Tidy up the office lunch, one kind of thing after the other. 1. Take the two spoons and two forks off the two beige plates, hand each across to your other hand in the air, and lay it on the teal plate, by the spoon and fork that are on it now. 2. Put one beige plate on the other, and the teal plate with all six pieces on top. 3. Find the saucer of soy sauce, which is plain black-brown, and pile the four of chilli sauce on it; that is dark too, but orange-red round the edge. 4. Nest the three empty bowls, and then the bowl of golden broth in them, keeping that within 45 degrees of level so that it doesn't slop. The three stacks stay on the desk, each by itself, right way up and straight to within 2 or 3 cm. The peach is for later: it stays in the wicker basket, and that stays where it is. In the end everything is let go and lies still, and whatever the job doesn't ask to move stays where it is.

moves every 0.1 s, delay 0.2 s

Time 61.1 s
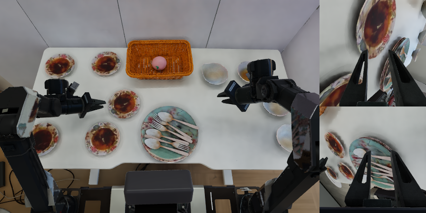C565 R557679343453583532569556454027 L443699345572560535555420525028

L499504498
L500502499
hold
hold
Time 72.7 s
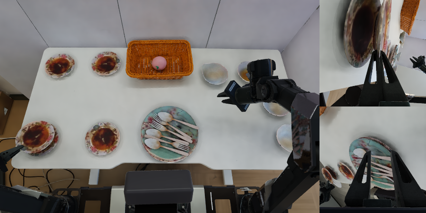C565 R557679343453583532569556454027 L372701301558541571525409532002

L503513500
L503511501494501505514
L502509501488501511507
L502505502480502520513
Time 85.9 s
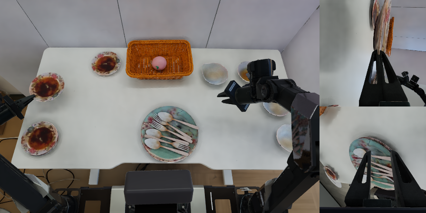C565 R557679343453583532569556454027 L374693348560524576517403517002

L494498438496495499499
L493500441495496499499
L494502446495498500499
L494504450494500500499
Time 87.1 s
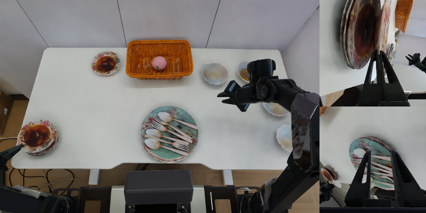C565 R557679343453583532569556454027 L372700301560535572522406528002

hold
L500503500
L500506500501499500499
L499510501
L499512500
L499510500493500506514
L500506501486500513507
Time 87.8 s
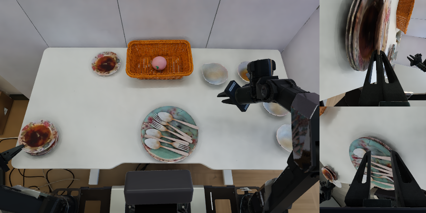C565 R557679343453583532569556454027 L371703302560535572523406527002

L500501502478500523513
L502501503472501529507
L503499503480503523509
L504498504490503514500
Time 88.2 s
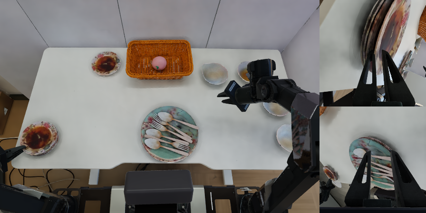C565 R557679343453583532569556454027 L370706301552557564533418546011

L501502498495501505500
L497500495
L492499491
L488498487
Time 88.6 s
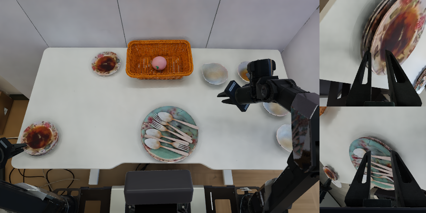C565 R557679343453583532569556454027 L371706301539579548550438561020

L487490487
L489481488
L498479502500500498500
L506480515499501497500
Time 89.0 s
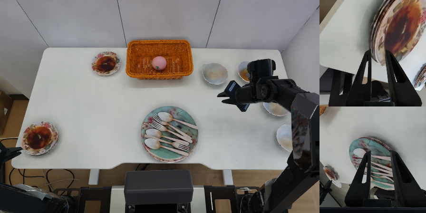C565 R557679343453583532569556454027 L369705298539579548550438561020

L519486531498504496500
L527489542498505495500
L535493551498506495500
L538496556498506496500
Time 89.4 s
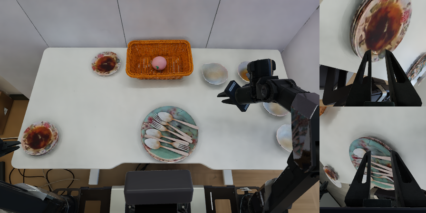C565 R557679343453583532569556454027 L371697304544577545546437562020

L542500562499506497505
L544503566500506497505
L546505567501505499505
L546507568502503500500
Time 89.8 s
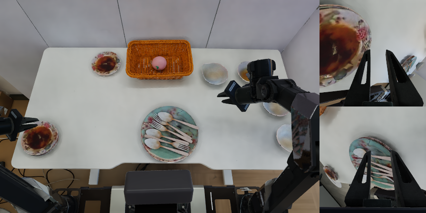C565 R557679343453583532569556454027 L385695326551575541544436563023

L546507568505502501500
L546508568506501501500
L545509566507499500500
L544509566509499500500
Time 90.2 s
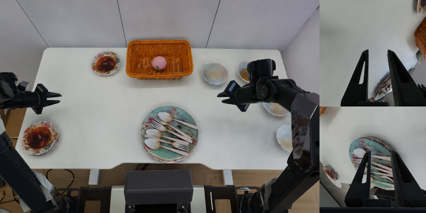C565 R557679343453583532569556454027 L398697350552574543544434561026

L540509561510498500500
L537508557511498499500
L531507545510498499500
L525506537508499499500
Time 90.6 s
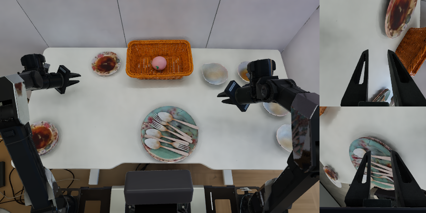C565 R557679343453583532569556454027 L413699376550568553541427555026

L514504520504500500500
L506502508
hold
hold
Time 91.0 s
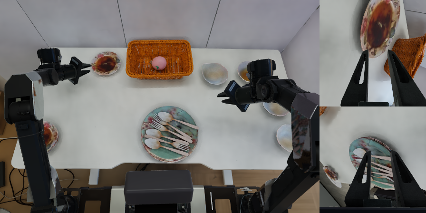C565 R557679343453583532569556454027 L422701391550562561539421547026

hold
R505504507499501500500 L500503501
R510509515497501500500 L501507501500499499500
R518514524496501500500 L505516502
R521517530497501500500 L509526503
